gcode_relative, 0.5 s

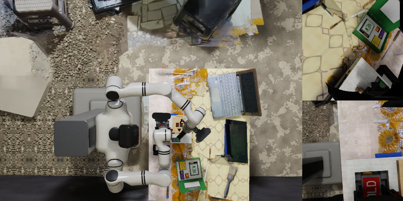R 251 3 93, 0 -1 -100, 100 -3 0, 47. L 355 -47 107, -20 -46 -87, -70 -55 45, 0. Camera 201 215 1998, -1 -3 -100, 100 0 -1

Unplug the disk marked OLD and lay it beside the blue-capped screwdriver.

T1 G91 G1 X0.6 Y-0.7 Z19.6 A-0.2 B-0.1 C0.2 S33.8
T2 G91 G1 X1.9 Y6.1 Z14.1 A-0.1 B0.2 C-0.2 S0.0
